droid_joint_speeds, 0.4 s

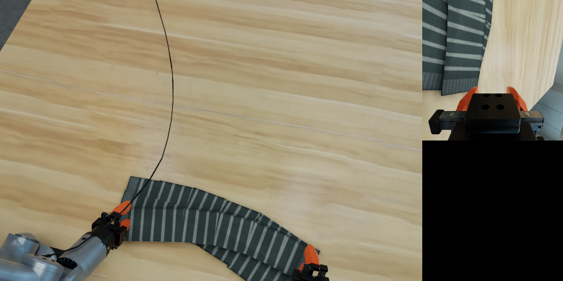R joints 101 101 -47 49 -45 19, 136 -197 101, 72 -3 -69, 69 -3 72, 44. L joints -96 90 -24 17 47 1, 157 222 68, 70 -16 -69, 70 -2 71, 45. Camera 28 -7 918, 38 8 -92, 20 -98 0

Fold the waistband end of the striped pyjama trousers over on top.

[0.02, -0.16, -0.09, 0.27, 0.00, 0.03, 0.50, -0.04, -0.05, -0.07, 0.17, 0.00, -0.06, 0.50]
